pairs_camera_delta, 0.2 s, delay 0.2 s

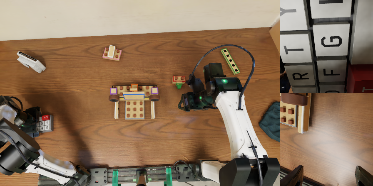R 192 53 766, -35 29 89, 93 -2 38, 58. L -487 156 899, 1 36 93, -16 -92 36, 92. Camera 911, -1 -35 -94

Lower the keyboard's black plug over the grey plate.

R: position x=-3 y=-5 z=-8 rotation rx=+1.0 ry=-1.6 rz=+0.1 grip=+1 | L: position x=+0 y=+1 z=+1 rotation rx=-0.2 ry=-0.1 rz=+0.0 grip=-40
